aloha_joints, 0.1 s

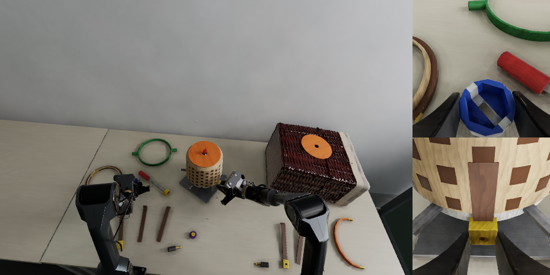R joints 22 121 -54 -56 -39 27, 391 -27 65, 46 73 -50, 84 -53 0, 22. L joints 11 114 -30 -1 -43 1, 387 381 35, 80 17 -57, 20 -98 -2, 47. Camera -111 36 962, 66 2 -75, 6 -100 3
[0.184, 1.992, -0.524, -0.018, -0.742, 0.019, 0.47, 0.378, 2.108, -0.948, -0.973, -0.676, 0.477, 0.22]

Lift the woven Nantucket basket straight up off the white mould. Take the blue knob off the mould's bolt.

[0.192, 2.079, -0.510, -0.001, -0.852, 0.007, 0.02, 0.378, 2.108, -0.948, -0.973, -0.676, 0.477, 0.00]
